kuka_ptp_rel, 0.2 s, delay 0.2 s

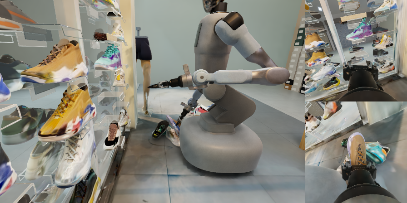R joints -77 73 39 38 23 6 -40, 180 -333 106, 58 32 -74, -3 -91 -42, 78. L joints 99 -72 -30 -129 -2 10 -2, 420 218 624, 97 -11 -22, -16 -96 -23, 74. Camera 391 1147 831, 1 -95 -30, -100 -2 0

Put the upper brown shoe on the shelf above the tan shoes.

R: PTP_REL {A1 -4.85, A2 -0.61, A3 -1.21, A4 11.30, A5 0.92, A6 -3.68, A7 2.74}
R: GRIP(37.1)
L: PTP_REL {A1 0.61, A2 3.33, A3 1.56, A4 0.29, A5 9.63, A6 0.80, A7 -2.27}
L: GRIP(73.3)
